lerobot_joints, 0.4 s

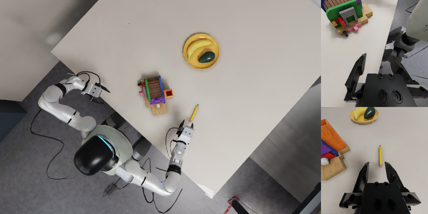R joints -43 -78 80 -6 85 -9 -5, 343 -190 67, 79 33 -51, 38 -92 -1, 41. L joints -71 119 -130 -11 -50 -41 -47, 132 206 86, 23 -73 -64, -95 -30 1, 60. Camera 266 -65 1327, 3 3 -100, 71 -70 0
{"right_j1.pos": -43.4, "right_j2.pos": -78.1, "right_j3.pos": 80.2, "right_j4.pos": -6.0, "right_j5.pos": 84.9, "right_j6.pos": -9.2, "right_j7.pos": -4.6, "right_grip.pos": 50, "left_j1.pos": -70.8, "left_j2.pos": 118.6, "left_j3.pos": -129.7, "left_j4.pos": -10.8, "left_j5.pos": -50.4, "left_j6.pos": -40.6, "left_j7.pos": -46.9, "left_grip.pos": 73}

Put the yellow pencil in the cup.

{"right_j1.pos": -38.0, "right_j2.pos": -73.2, "right_j3.pos": 76.3, "right_j4.pos": 1.1, "right_j5.pos": 82.7, "right_j6.pos": -10.6, "right_j7.pos": -3.8, "right_grip.pos": 51, "left_j1.pos": -70.8, "left_j2.pos": 118.6, "left_j3.pos": -129.7, "left_j4.pos": -10.8, "left_j5.pos": -50.4, "left_j6.pos": -40.6, "left_j7.pos": -46.9, "left_grip.pos": 73}
